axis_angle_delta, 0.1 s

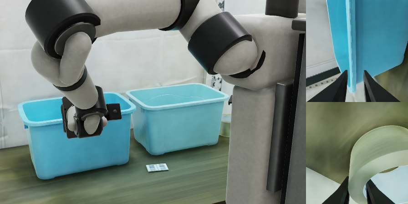R 425 -429 50, 8 -12 -99, 84 55 0, 21. L 421 254 198, 89 -19 -42, -41 10 -91, 22. Camera -472 627 539, 78 -56 -29, -58 -81 0

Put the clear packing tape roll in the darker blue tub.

right position: -0.1 0.1 2.0; rotation: 0.07 0.55 0.83 0.1; gripper: 0.0
left position: 0.0 0.0 0.0; rotation: 0.66 0.71 -0.25 0.1; gripper: 2.2
